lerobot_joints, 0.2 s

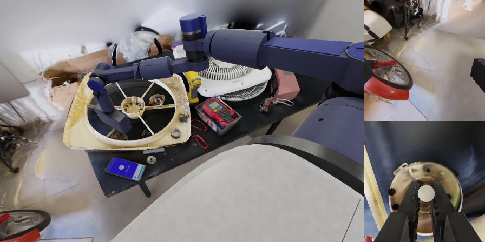R joints -16 89 -1 -43 80 77 119, 546 -148 68, 0 1 -100, -97 -25 0, 8. L joints 73 90 -79 -83 9 44 -16, 591 418 53, 83 -2 -56, 0 -100 3, 82. Base. Head -43 53. Camera 23 -54 739, 44 -41 -80, -68 -73 0
{"right_j1.pos": -16.2, "right_j2.pos": 89.0, "right_j3.pos": -1.0, "right_j4.pos": -43.1, "right_j5.pos": 80.1, "right_j6.pos": 77.3, "right_j7.pos": 118.7, "right_grip.pos": 10, "left_j1.pos": 73.5, "left_j2.pos": 90.5, "left_j3.pos": -78.9, "left_j4.pos": -83.1, "left_j5.pos": 9.0, "left_j6.pos": 44.5, "left_j7.pos": -16.1, "left_grip.pos": 100, "forward.pos": 0.0, "left.pos": 0.0, "turn_left.pos": 0.0, "pan.pos": -43.1, "tilt.pos": 53.0}

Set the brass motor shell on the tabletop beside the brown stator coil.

{"right_j1.pos": -16.1, "right_j2.pos": 88.4, "right_j3.pos": -1.1, "right_j4.pos": -43.7, "right_j5.pos": 80.3, "right_j6.pos": 77.1, "right_j7.pos": 118.7, "right_grip.pos": 0, "left_j1.pos": 73.5, "left_j2.pos": 90.5, "left_j3.pos": -78.9, "left_j4.pos": -83.1, "left_j5.pos": 9.0, "left_j6.pos": 44.5, "left_j7.pos": -16.1, "left_grip.pos": 100, "forward.pos": 0.0, "left.pos": 0.0, "turn_left.pos": 0.0, "pan.pos": -43.1, "tilt.pos": 53.0}
